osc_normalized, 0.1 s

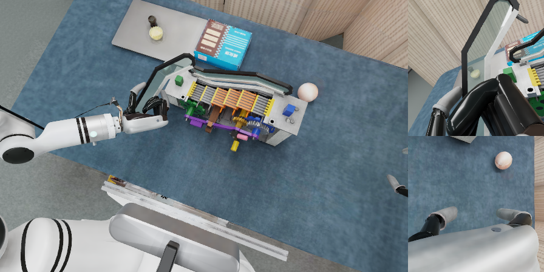R 349 -407 219, 44 40 -81, 88 -1 47, 56, tips 2 89 133, -7 138 148, -14 81 85, -30 80 74, -46 82 66. L 349 209 183, 93 27 -25, 11 -85 -51, 40, tips 9 92 128, 27 127 146, 22 86 74, 40 82 70, 57 84 62. Camera 138 -5 751, 24 8 -97, 33 -94 1

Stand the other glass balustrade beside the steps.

[0.000, 0.000, 0.000, 0.000, 0.000, 0.000, -0.24, 0.000, 0.000, 0.000, 0.000, 0.000, 0.000, 0.000, 0.000, 0.000, 0.000, 0.000, 0.000, 0.000, 0.000, 0.000, 0.007, -0.078, 0.033, 0.076, -0.055, -0.072, 1.00, 0.000, 0.000, 0.000, 0.000, 0.000, 0.000, 0.000, 0.000, 0.000, 0.000, 0.000, 0.000, 0.000, 0.000, 0.000]
